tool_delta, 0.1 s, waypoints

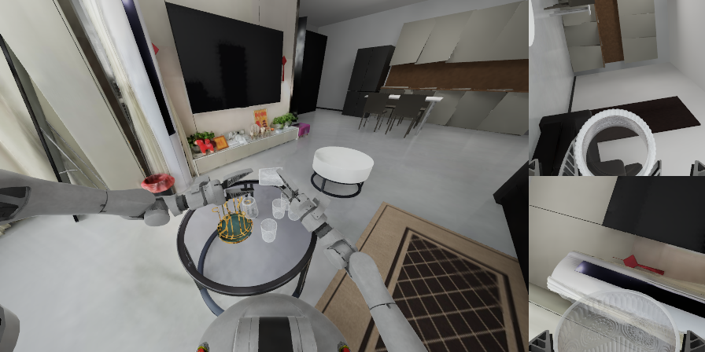R 58 348 530, -56 -37 74, 1 89 45, 85. L -60 349 509, 91 -7 41, 0 -98 -17, 97. Base. Camera 696, 0 54 84, 100 1 0

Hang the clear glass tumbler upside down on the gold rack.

R499500500500500500484 L500500500500500500501 B500500500
